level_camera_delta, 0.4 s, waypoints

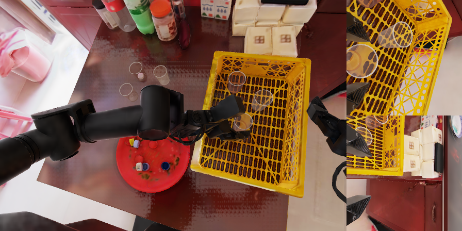R 307 481 160, 18 62 76, 97 0 -24, 70. L 122 625 161, 71 69 17, 24 0 -97, 70. Camera 722, -18 94 30, 98 19 0

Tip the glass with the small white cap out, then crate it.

R500500500500500500501 L439439530500485499499
